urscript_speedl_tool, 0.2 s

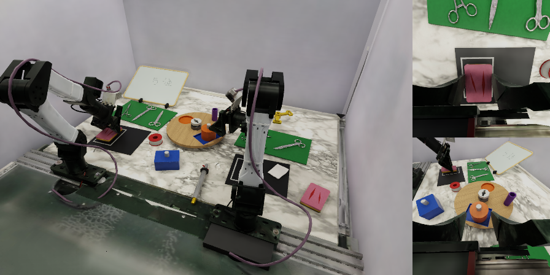R 42 568 867, -81 14 56, 57 1 82, 66. L -406 641 936, 21 78 58, 94 -1 -33, 66. Camera 673, 0 59 80, 100 0 0

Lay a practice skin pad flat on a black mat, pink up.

speedl(in_tool([0.002, 0.000, -0.001, 0.00, 0.00, 0.00]), a=5) # right
rq_move(63) # right
speedl(in_tool([0.003, 0.000, 0.000, 0.00, 0.02, 0.02]), a=5) # left
rq_move(182) # left
